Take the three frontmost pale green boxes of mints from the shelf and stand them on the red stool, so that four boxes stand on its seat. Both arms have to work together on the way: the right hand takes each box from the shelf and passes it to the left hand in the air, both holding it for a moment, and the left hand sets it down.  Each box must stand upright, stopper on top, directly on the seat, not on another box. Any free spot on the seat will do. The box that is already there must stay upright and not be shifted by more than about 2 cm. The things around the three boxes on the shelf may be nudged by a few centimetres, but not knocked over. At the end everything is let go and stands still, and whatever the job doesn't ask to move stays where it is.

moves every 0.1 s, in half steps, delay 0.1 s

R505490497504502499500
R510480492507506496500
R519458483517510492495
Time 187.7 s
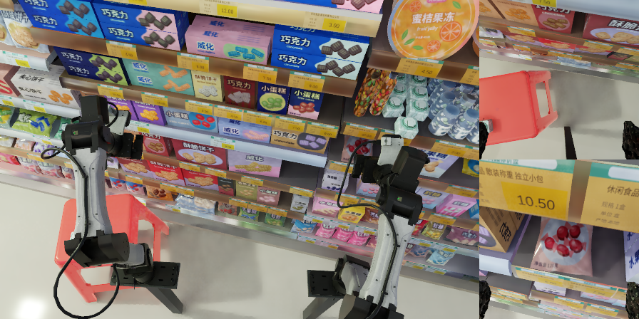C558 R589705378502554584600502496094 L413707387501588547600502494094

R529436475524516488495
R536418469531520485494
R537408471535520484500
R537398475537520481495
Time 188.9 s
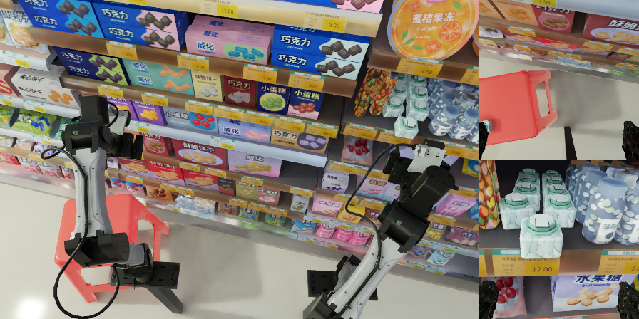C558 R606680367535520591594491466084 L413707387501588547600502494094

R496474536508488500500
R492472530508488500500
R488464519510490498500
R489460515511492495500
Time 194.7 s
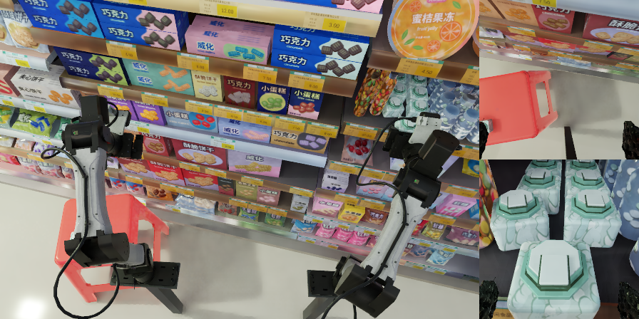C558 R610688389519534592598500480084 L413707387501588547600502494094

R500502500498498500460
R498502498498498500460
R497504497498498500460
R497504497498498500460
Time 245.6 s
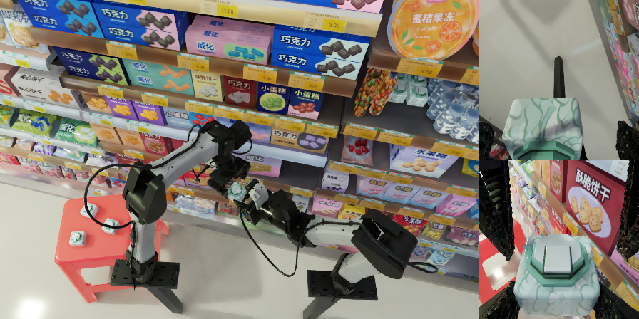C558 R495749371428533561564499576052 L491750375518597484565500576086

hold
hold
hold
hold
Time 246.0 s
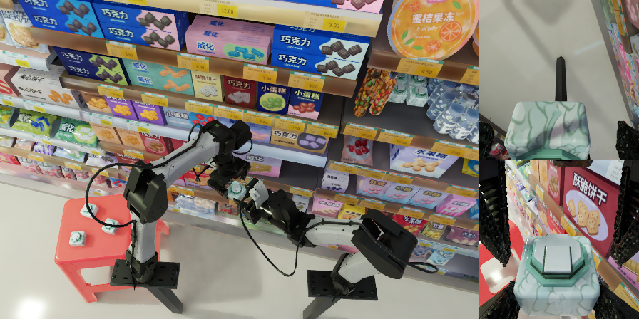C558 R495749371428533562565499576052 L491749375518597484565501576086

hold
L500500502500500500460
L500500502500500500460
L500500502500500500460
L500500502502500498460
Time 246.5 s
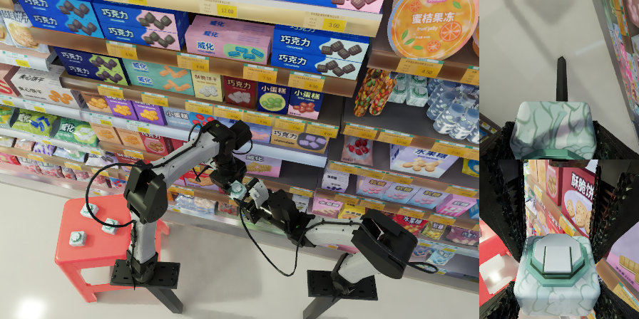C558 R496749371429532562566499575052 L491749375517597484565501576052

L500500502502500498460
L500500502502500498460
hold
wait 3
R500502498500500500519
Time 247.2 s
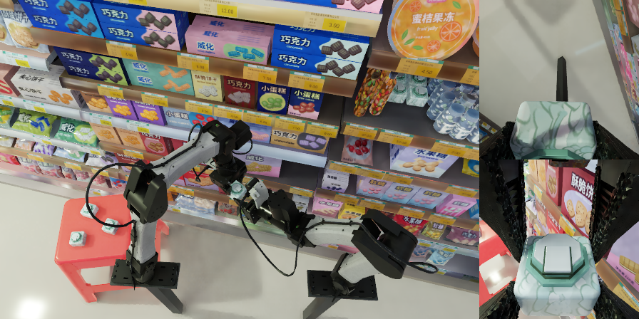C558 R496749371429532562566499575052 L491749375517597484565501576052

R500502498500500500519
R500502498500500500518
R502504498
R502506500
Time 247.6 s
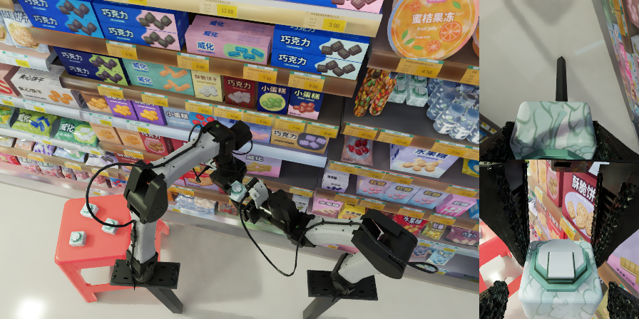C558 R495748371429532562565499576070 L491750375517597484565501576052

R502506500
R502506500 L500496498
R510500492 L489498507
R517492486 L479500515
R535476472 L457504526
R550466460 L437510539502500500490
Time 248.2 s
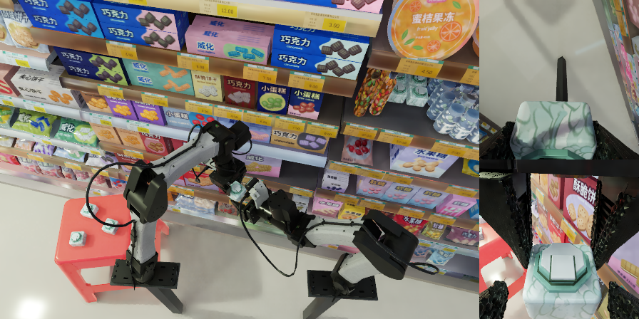C558 R495745370427529562565499576070 L489751377517597483564502577052

R561468453494500493500 L424516536502500500490
R563482453491502488500 L422518526503500497490
R562498455488502482500 L422520516505500497490
R558500458485502481500 L423520513505500497490
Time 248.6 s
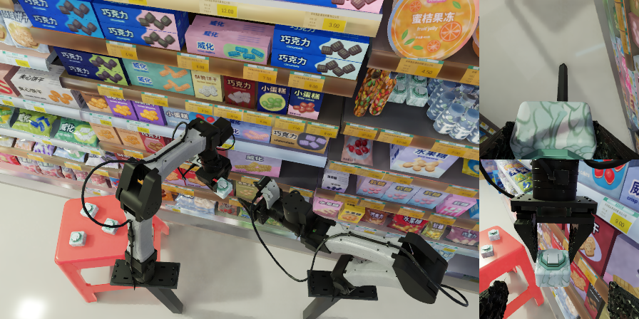C558 R502731363425523562564500577070 L475755380517597482560504580052

R550504468487504480500 L425522515507500496490
R540500477488504482500 L426526517507500496490
R528510488491504486500 L425528515508500498490
R521520493491506488500 L423526515508500498490
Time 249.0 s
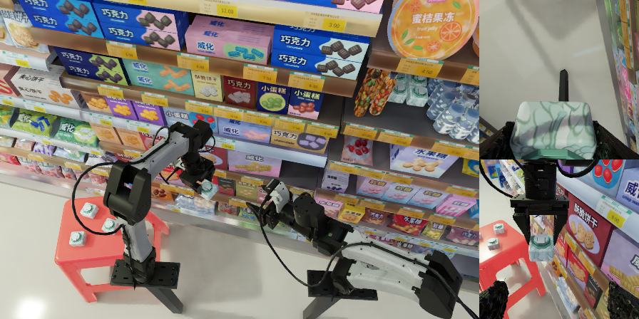C558 R507727359425527561563500578070 L462760381519597483557504582052

R516522498493506489500 L424526517508500498490
R514516499496506491500 L422528516508500500490
R515510501497506495500 L420530516506500501490
R513508501497504495500 L419530514506500501490
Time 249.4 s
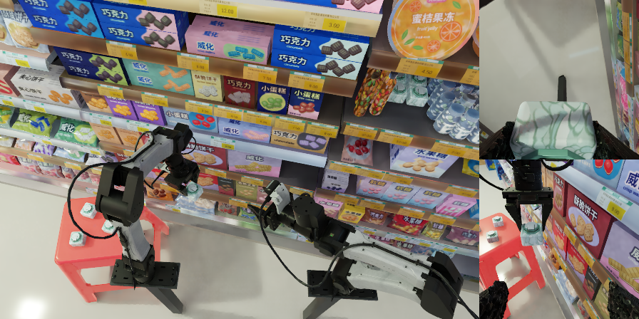C558 R508730358427531561564499577070 L450766382521596484553503585052

R511504502 L418530517507500503490
R507500503 L417532515507502503490
R505498503 L417532513507502505490
R503496503 L414536511505502505490
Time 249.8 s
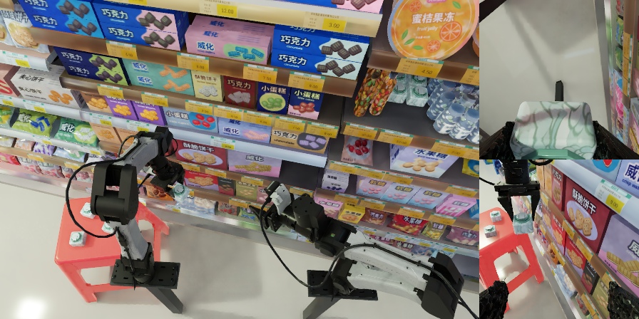C558 R509730358428533561564499577070 L438771384523596486548501588052

R503496503 L412540512504502507490
R500496502 L412544510502502508490
L412550508500502508490
L411556504496502509490
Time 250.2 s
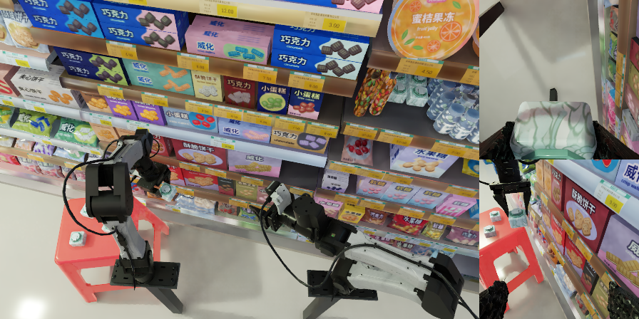C558 R509730358428533561564499577070 L425775386524597491544497590052

L411558504496504509490
L411558504496504509490
L412558501495502507490
L410556502495502507490
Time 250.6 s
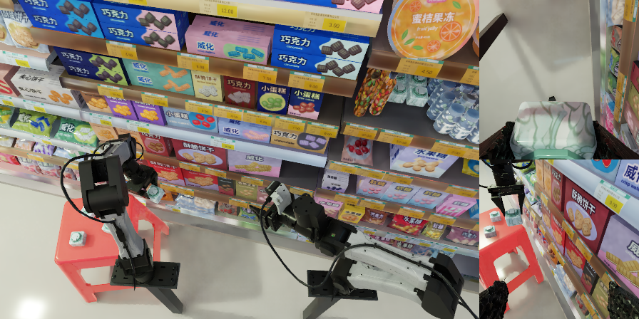C558 R509730358428533561564499577070 L413782387524597492540498591052

L411554504498502509490
L410552508498502509490
L409550514500502510490
L405550517500502510490
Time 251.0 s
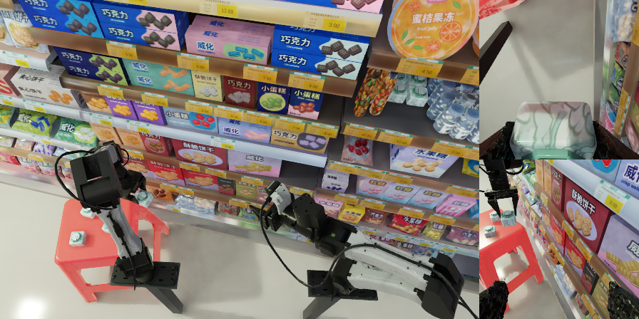C558 R509730358428533561564499577070 L401789387524597492537499593052

L405550517500502510490
L405550515500502510490
L405550513498502509490
L405550513498502509490
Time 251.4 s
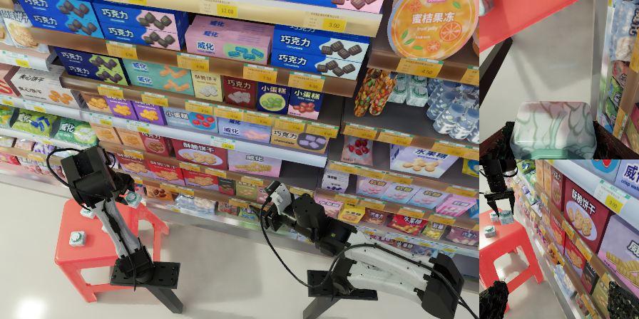C558 R509730358428533561564499577070 L389796389523597494533498594052

L404552511496502509490
L407552507496502509490
L411554504495500507490
L412556501495500507490
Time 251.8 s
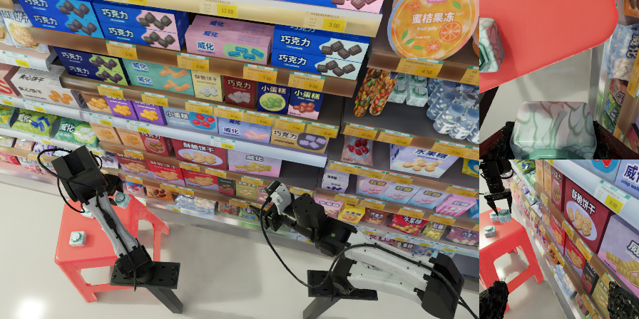C558 R509730358428533561564499577070 L376802391522597496530497595052

L422568501495502507490
L436574498494504508490
L454562496493506506490
L466558495493506506490
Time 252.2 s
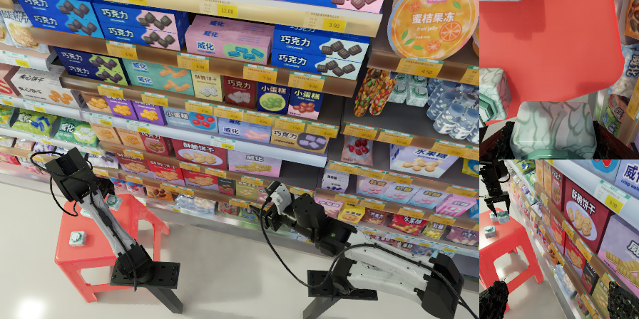C558 R509730358428533561564499577070 L367811392521598497528497596052

L470552496495506505490
L472552496495504505490
L476552493495504505490
L478546493493504506490
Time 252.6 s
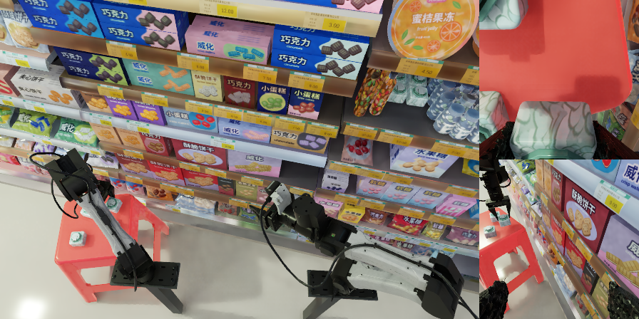C558 R509730358428533561564499577070 L366817393521598497529497596052

L478536495493504506490
L480532494493504506490
L482534492495504505490
L483536489493504504490
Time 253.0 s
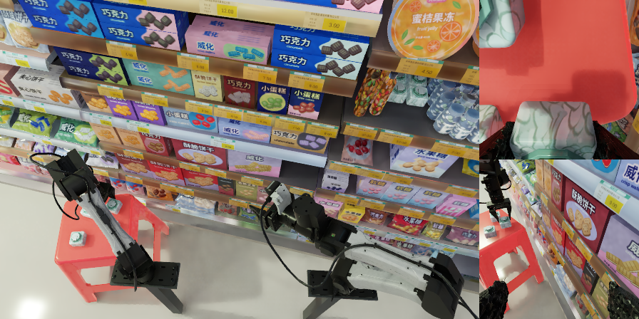C558 R509730358428533561564499577070 L365819393521598497529497596052

L485540489493504504490
L487538487493504504490
L485530487493504504490
L485524489493502504490
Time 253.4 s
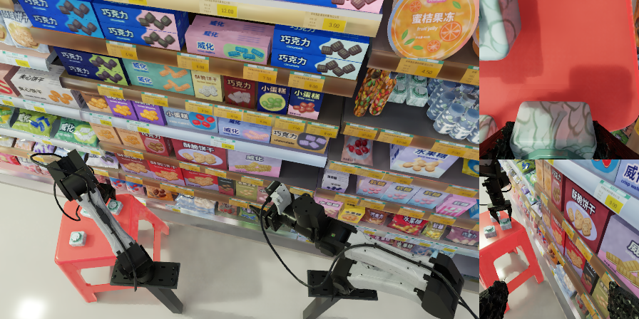C558 R509730358428533561564499577070 L365822393521598497529497596052

L485522487493502504490
L487522487493502504490
L487522487493502504490
L489518488493502504490
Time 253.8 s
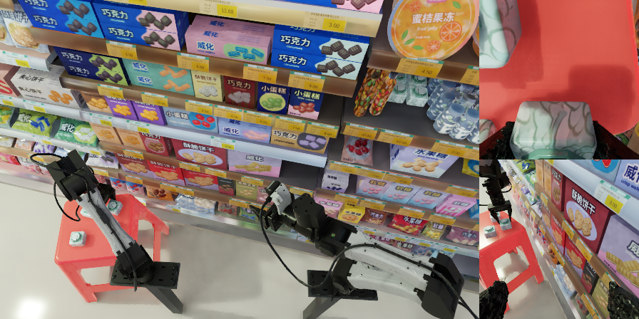C558 R509730358428533561564499577070 L364823393520598496529498596052

L492510492495502503490
L494510493
L494510493
L494508493
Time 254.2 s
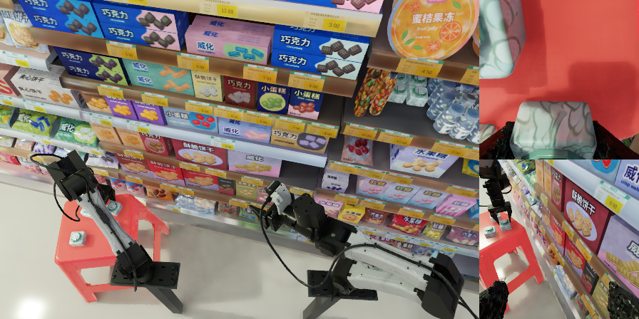C558 R509730358428533561564499577070 L364823393521598495529498596052

L497504497498502502490
L500500502502500500490
L500500502500500500521
L500500502500500500521
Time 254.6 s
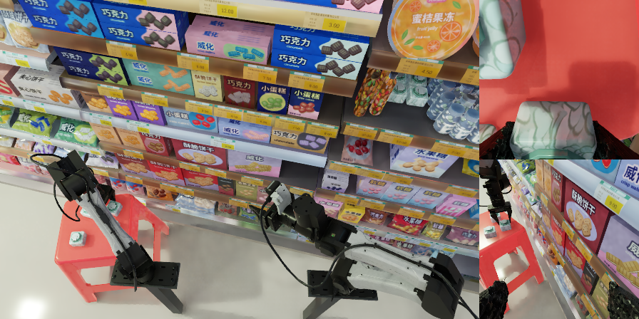C558 R509730358428533561564499577070 L364823393521598495529498596052

L500500502500500500519
L503496503
L504492507
L504492507
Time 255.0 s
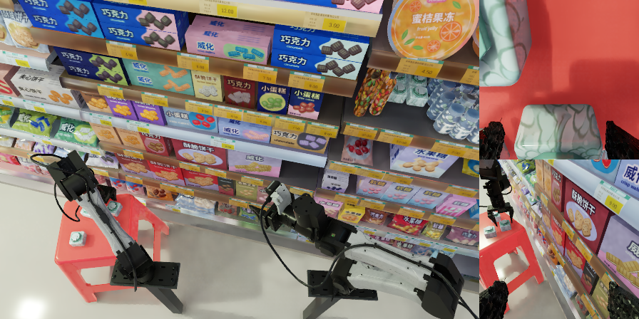C558 R509730358428533561564499577070 L363824392520598494530500595071

L504484507
L503476505
L501454506
L501430506
L497408507
L494390508
L488386509
L487392507
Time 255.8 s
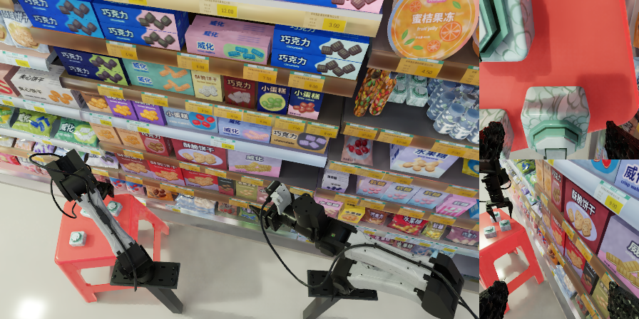C558 R509730358428533561564499577070 L361815394518598495530499595071

L494410499
L501424496499500494500
L508442492499500494500
L509452494
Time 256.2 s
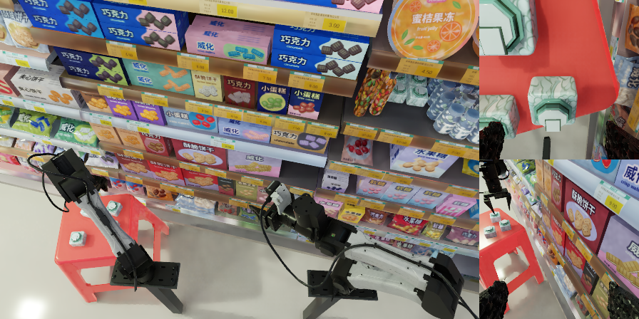C558 R509730358428533561564499577070 L359808394519598495530499596071

L507456496
L506458499
L504458501
L504458501
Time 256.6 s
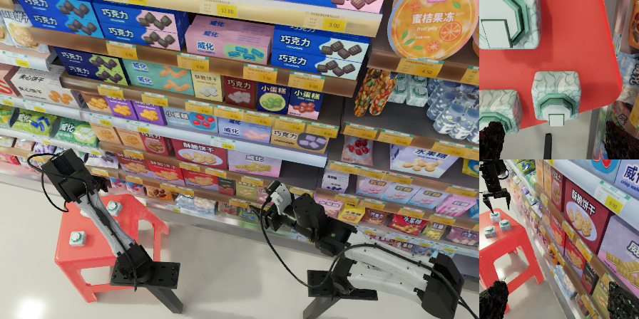C558 R509730358428533561564499577070 L360807394520598494530500595071

L505464503
L505478503
L506494501
L506504499
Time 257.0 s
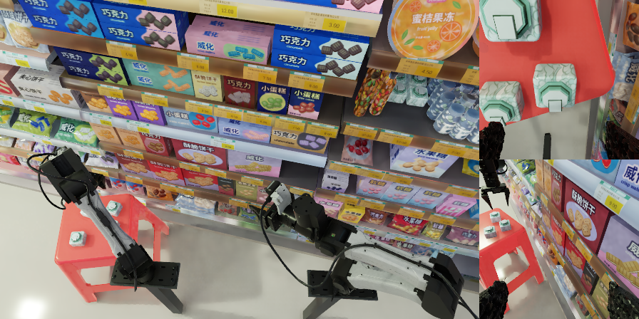C558 R509730358428533561564499577070 L360802394519598495530499596071

L504504501
L502504502
L500506500
L500506500
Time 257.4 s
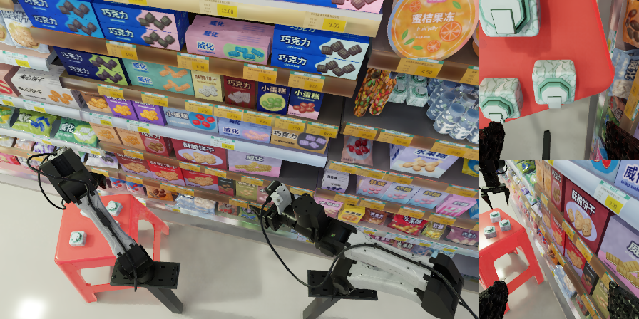C558 R509730358428533561564499577070 L360802394520598495529498596071

L500504500
L500504500
L500504500
L500504500
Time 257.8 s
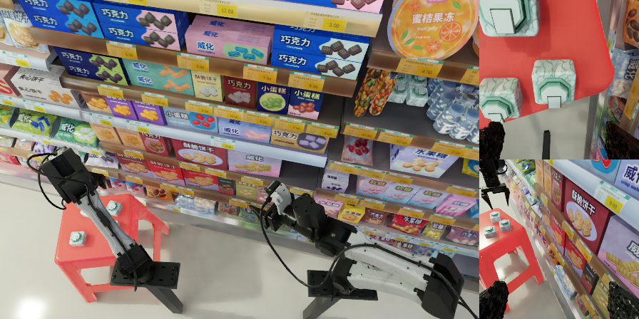C558 R509730358428533561564499577070 L360802394520598495529498596071

L500504500
L500504500
L500504500
L500504500
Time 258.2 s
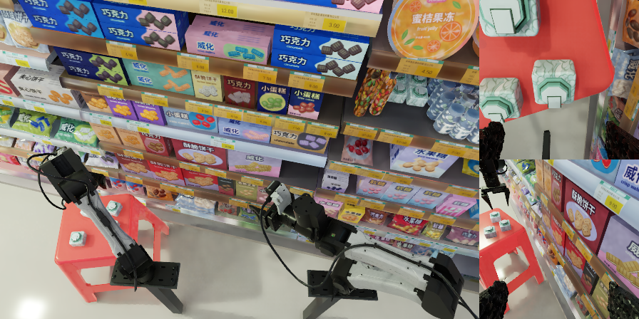C558 R509730358428533561564499577070 L360802394520598495529498596071

L500504500
L500504500
L500504500
hold
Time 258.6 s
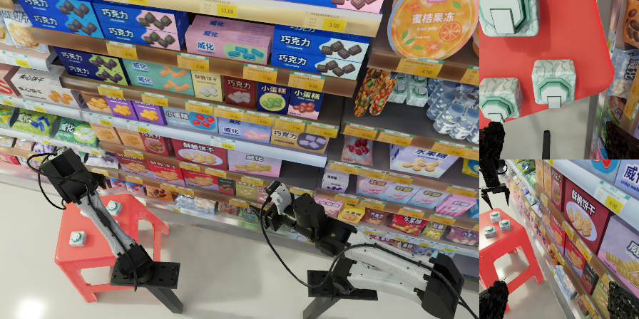C558 R509730358428533561564499577070 L360802394520598495529498596071

hold
L500504500
done
